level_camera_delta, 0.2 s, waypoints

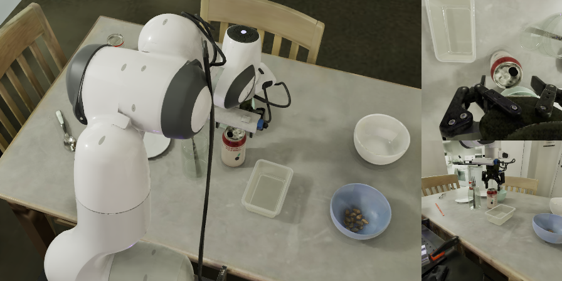R 63 1110 853, -1 100 0, -94 -1 33, 88. Camera 1227, 0 80 59, 100 0 0

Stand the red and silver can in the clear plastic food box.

R498530494500499500500
